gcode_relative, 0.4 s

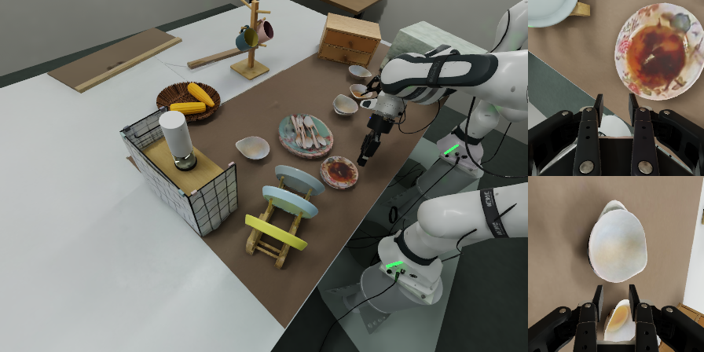R 469 -55 108, 60 -5 -80, 79 -7 60, 34. L 300 321 120, -19 52 -83, 27 -79 -56, 33. Camera 263 988 723, 31 -50 -81, -74 -66 11

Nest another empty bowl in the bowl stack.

T1 G91 G1 X45.5 Y-64.1 Z-2.9 A-0.1 B0.5 C-22.9 S33.6
T2 G91 G1 X0.0 Y0.0 Z0.0 A0.0 B0.0 C0.0 S33.1
